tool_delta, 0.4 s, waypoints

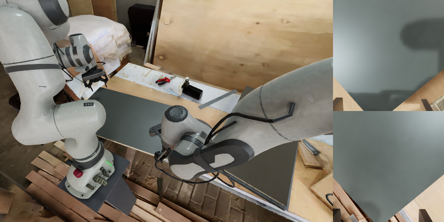R 14 699 315, -4 100 8, 87 0 48, 88. L -456 698 799, 4 100 -9, -87 -1 -49, 88. Camera 744, 0 76 65, 100 0 0

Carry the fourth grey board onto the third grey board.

R509496518500501500488 L502497518500500500488
